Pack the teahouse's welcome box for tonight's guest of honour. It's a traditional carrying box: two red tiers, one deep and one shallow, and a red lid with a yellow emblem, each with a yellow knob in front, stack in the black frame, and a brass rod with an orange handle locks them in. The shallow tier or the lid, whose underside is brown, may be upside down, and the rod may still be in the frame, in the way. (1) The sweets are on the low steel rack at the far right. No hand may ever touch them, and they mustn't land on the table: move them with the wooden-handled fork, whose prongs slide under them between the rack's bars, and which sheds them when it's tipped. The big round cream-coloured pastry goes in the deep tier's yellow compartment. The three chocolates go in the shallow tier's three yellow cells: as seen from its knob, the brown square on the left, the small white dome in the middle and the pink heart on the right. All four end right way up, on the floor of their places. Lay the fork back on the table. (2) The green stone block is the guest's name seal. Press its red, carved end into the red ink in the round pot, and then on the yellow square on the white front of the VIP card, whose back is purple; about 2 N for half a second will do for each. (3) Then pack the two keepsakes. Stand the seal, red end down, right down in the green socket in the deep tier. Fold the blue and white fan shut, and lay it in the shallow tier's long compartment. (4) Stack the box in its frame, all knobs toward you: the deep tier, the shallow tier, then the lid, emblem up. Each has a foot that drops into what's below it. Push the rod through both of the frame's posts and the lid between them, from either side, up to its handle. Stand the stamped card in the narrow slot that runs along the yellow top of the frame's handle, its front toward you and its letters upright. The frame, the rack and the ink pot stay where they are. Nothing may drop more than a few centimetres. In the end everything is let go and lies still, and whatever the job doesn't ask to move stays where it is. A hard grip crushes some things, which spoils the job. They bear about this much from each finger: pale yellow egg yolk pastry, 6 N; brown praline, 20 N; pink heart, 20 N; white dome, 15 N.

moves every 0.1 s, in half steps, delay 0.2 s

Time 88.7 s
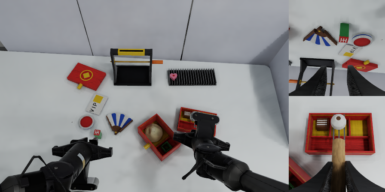C560 R545683320513581558598499479016 L460672310508576564400507505025

R510508503494502502490
R506512506488500503490
R502514508484500507490
R495514510482500507490
R493514512482498507490
R493512514482498507490
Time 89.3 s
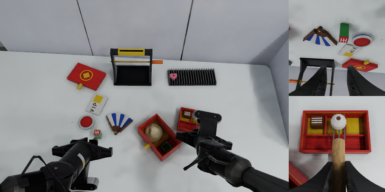C560 R547684320513585551598498478016 L460672310508576564400507505025

R495510514482498507490
R495506514482500507490
R495504514482500507490
R497502512482500507490
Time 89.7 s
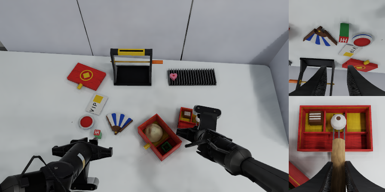C560 R546686322511589544598499479016 L460672310508576564400507505025

R499502512484500507490
R499500512484500505490
R499500512486500505490
R499498514486500505490
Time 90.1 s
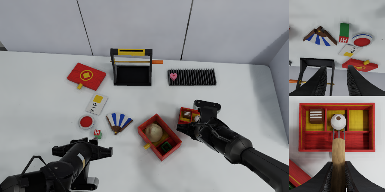C560 R547685323509593535598499478016 L460672310508576564400507505025

R499496514486500507490
R499494514486500507490
R499494512486500505490
R499496512488500505490
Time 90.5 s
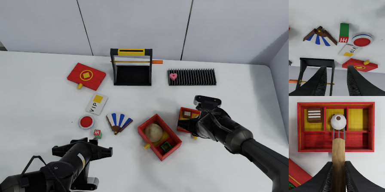C560 R547684324507596528598499479016 L460672310508576564400507505025

R499496512490500505490
R497496510492500504490
R496498508492500504490
R496496504494502504490
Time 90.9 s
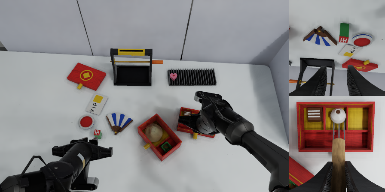C560 R547683325506597522598498479016 L460672310508576564400507505025

R494496502494502504490
R492494498496500504490
R490494495496498504490
R490492493496500504490
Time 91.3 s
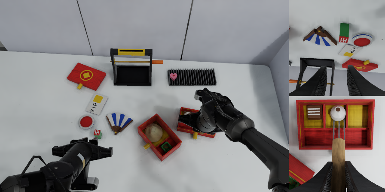C560 R547682324506598518598498479016 L460672310508576564400507505025

R490490493
R489486491498500506490
R487486491498500506490
R487486489
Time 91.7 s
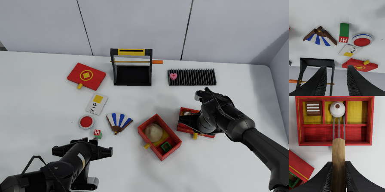C560 R547681322506599516598498478016 L460672310508576564400507505025

R489486489
R489486487504500504490
R489488483
R489484483508500502490
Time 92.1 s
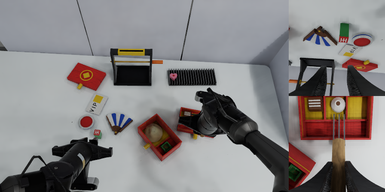C560 R546679319505599516598499479016 L460672310508576564400507505025

R491482482510500499490
R493478484512500499490
R493478488514502499490
R496486496510502499490
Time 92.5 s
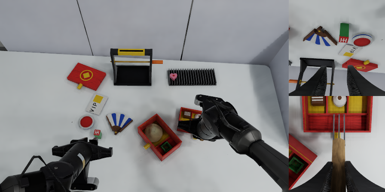C560 R545676316505598521598499479016 L460672310508576564400507505025

R496494502
R496498504
R496500504
R496498504
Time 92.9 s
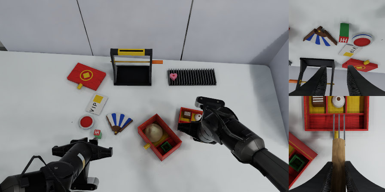C560 R545675315507597523598499478016 L460672310508576564400507505025

R496498504
R496498504
R496498504
R496500504
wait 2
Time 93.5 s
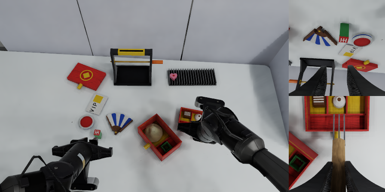C560 R545674315506597524598499478016 L460672310508576564400507505025

hold
hold
R481500521508494500490
R462500542516490499490
R451502565522486499490
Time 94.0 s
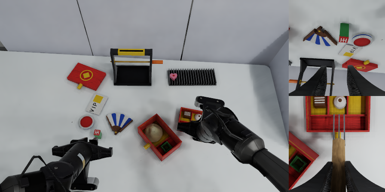C560 R544674316506597525598500479016 L460672310508576564400507505025

R448502577526486497490
R459502564522488497490
R465510564522488497490
R468518570522488497490
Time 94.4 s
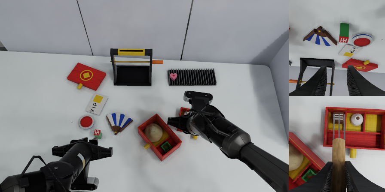C560 R536675326504593537599501487016 L460672310508576564400507505025

R470520570522488499490
R476530571522488499490
R482540573522488499490
R489538561518490499490
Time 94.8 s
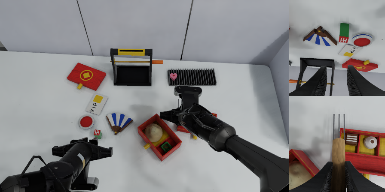C560 R531679336502588548600501493016 L460672310508576564400507505025

R497540552516492497490
R502540542512494497490
R506536532508496498490
R509534522506498498490
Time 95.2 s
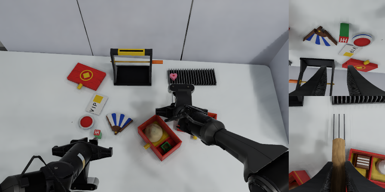C560 R529686346499582557600501500016 L460672310508576564400507505025

R513530515
R513524517
R511518519
R509510518
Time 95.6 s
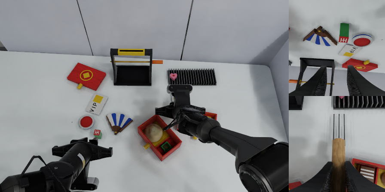C560 R529690348499581559600501501016 L460672310508576564400507505025

R507504520
R505502522
R505504522
R507504516
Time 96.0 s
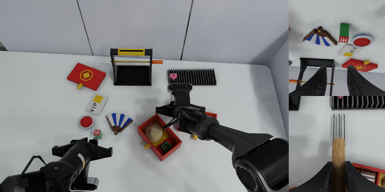C560 R529691351499581559600500501016 L460672310508576564400507505025

R507504514
R507504514
R507504512
R507504510
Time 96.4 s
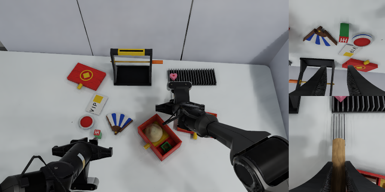C560 R529692353499581559600500501016 L460672310508576564400507505025

R506502506
R506502506
R506502506
R508502506
R506502504
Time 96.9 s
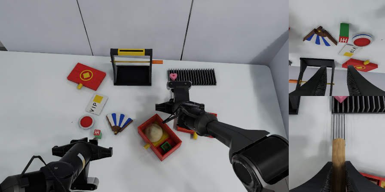C560 R529692353499581559600500501016 L460672310508576564400507505025

R504500502
hold
hold
R502500502502498500490
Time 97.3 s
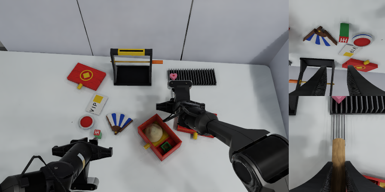C560 R530692354500581559600500501016 L460672310508576564400507505025

R500500504
R500500506
R500502506
R501500510
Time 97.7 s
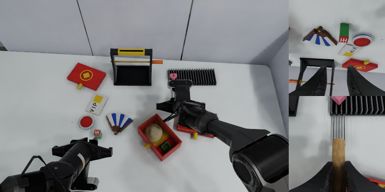C560 R530692354500581559600500501016 L460672310508576564400507505025

R499498510
R499498510
R498500508
R498500506
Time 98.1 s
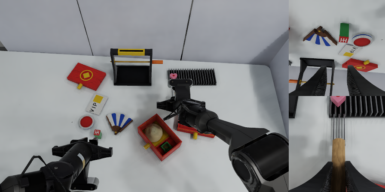C560 R531692356500580560600500501016 L460672310508576564400507505025

hold
hold
hold
hold
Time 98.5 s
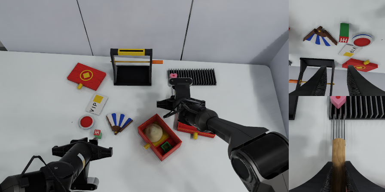C560 R531692356499580559600500501016 L460672310508576564400507505025

R498500508
R499500518
R499500526
R500498530
R500498534
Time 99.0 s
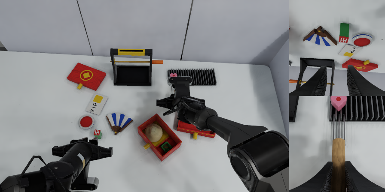C560 R530692360499580560600500501016 L460672310508576564400507505025

R500498534
R502500530
R503502524
R503502516
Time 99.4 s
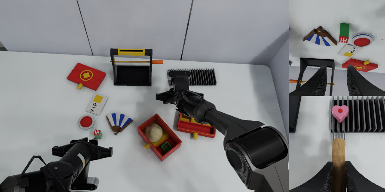C560 R530692365498580560600501502016 L460672310508576564400507505025

R503500510
R502500504
hold
R502494500
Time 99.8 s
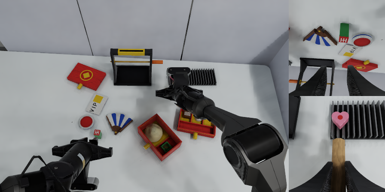C560 R530692367498580560600501502016 L460672310508576564400507505025

R502488500
R500478496502500498490
R498470492
R501456484506502500490
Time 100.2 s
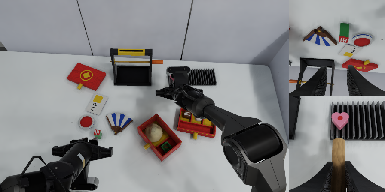C560 R530691367499581559600500502016 L460672310508576564400507505025

R505450476506502500490
R514452457506504500490
R521454445506506500490
R530464430502508500490
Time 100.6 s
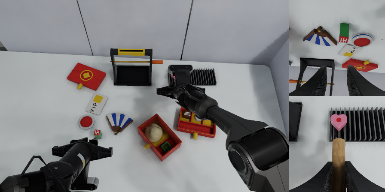C560 R532684364500579562600501500016 L460672310508576564400507505025

R536470424500508500490
R527482442500506498490
R529488440500508498490
R533490434500508498490
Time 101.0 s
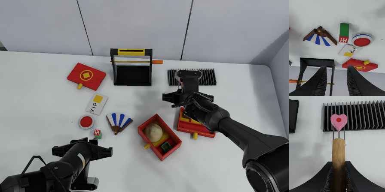C560 R536680354502578562600501496016 L460672310508576564400507505025

R529492442498508498490
R531496440498508498490
R534498432498508498490
R529500440500508500490
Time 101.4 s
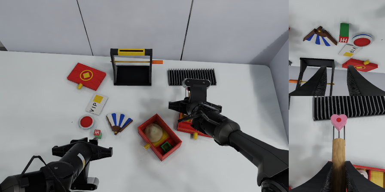C560 R542678344505579561600501491016 L460672310508576564400507505025

R533502438500508500490
R534504432500508498490
R529504442498508498490
R529506444498508498490
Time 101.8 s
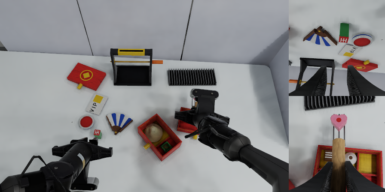C560 R546679335507580560599501487016 L460672310508576564400507505025

R529508446500506498490
R529510446500508498490
R522508463
R518506469
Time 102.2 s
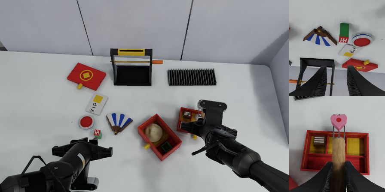C560 R551680326509580559599501483016 L460672310508576564400507505025

R516506471500502498490
R515508473
R513506477500502498490
R511506479
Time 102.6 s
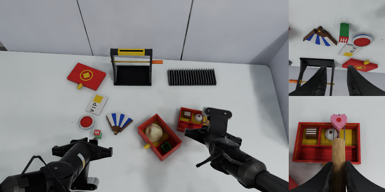C560 R553681322510580558598501481016 L460672310508576564400507505025

R509504483
R509504483500502498490
R509506483
R509506481
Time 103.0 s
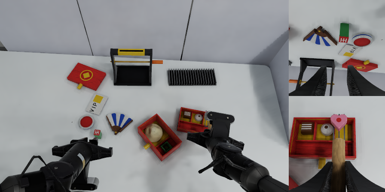C560 R554682319511581558598501480016 L460672310508576564400507505025

R507504486
R504502492
R504500494
R504500494
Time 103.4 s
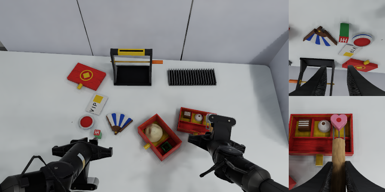C560 R555683318511581558598501480016 L460672310508576564400507505025

R504500494
R504500494
R504500496
hold
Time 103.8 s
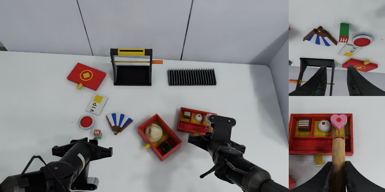C560 R555683318511581558598501480016 L460672310508576564400507505025

hold
hold
hold
hold
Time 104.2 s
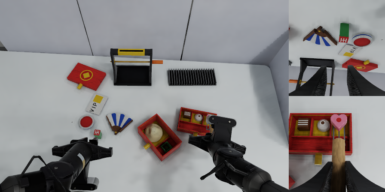C560 R555683317512580558598500480016 L460672310508576564400507505025

hold
R502504502496502500490
R504510502494502500490
R502514506488502503490
R503514510484502505490
R499514512482500505490
R497514512482500507490
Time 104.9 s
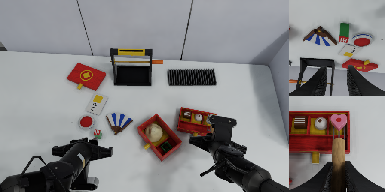C560 R557684317513584553598498478016 L460672310508576564400507505025

R495510514482498507490
R495508514484498507490
R495504514484498507490
R499502514484500505490
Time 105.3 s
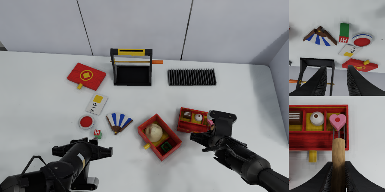C560 R557686319510589545598499479016 L460672310508576564400507505025

R501500514484500505490
R501500514484500505490
R499500514484500505490
R499500514486500505490
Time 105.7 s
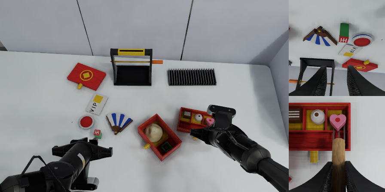C560 R557686320509593536598499479016 L460672310508576564400507505025

R499498514486500505490
R501496514486502507490
R501494512486502507490
R501494512488500505490
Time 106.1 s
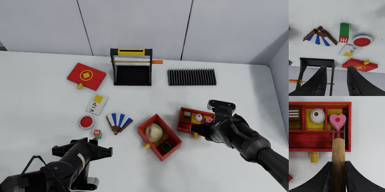C560 R557685321508595530598499479016 L460672310508576564400507505025

R499494512488500505490
R499496512490500505490
R499496510492500504490
R498498508492500504490
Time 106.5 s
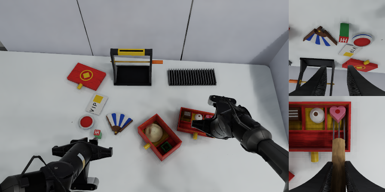C560 R557684322506597523598499479016 L460672310508576564400507505025

R498496504494502504490
R496496502494502504490
R494496496496500504490
R492494494496500504490
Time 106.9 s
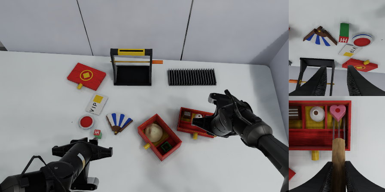C560 R557683322505598520598499479016 L460672310508576564400507505025

R492492492
R491490490498500504490
R491488490
R489488489498500504490
